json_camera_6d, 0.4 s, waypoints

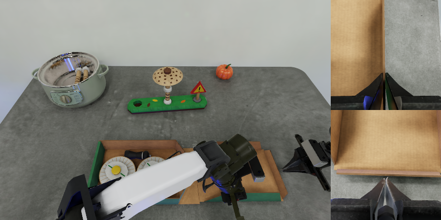R 377 187 586, -55 55 63, -2 -76 65, 0. L 201 241 530, 48 64 60, 1 68 -73, 2. Camera 605, 0 -65 -76
{"right": {"position": [0.377, 0.187, 0.586], "rotation": [-0.833, -0.351, -0.428, -0.016, -0.758, 0.653], "gripper": 0.000}, "left": {"position": [0.201, 0.241, 0.530], "rotation": [0.878, -0.355, -0.321, 0.008, 0.682, -0.732], "gripper": 0.002}}

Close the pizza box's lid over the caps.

{"right": {"position": [0.389, 0.171, 0.574], "rotation": [-0.820, -0.365, -0.441, -0.015, -0.757, 0.654], "gripper": 0.000}, "left": {"position": [0.200, 0.243, 0.532], "rotation": [0.885, -0.346, -0.310, 0.009, 0.680, -0.733], "gripper": 0.000}}
